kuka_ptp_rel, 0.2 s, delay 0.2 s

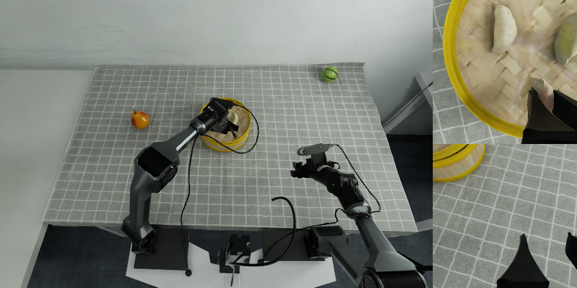R joints 3 55 -28 16 30 -23, 244 -254 131, 59 17 -79, 27 -96 -1, 45. L joints -36 116 -97 9 57 -26, 404 39 102, 31 -7 -95, -25 -97 -1, 18. Camera -114 32 942, 47 2 -88, 3 -100 -1

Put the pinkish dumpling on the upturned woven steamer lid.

R: GRIP(44.8)
L: PTP_REL {A1 0.02, A2 0.65, A3 0.27, A4 0.09, A5 -0.89, A6 -0.16}
L: GRIP(3.6)
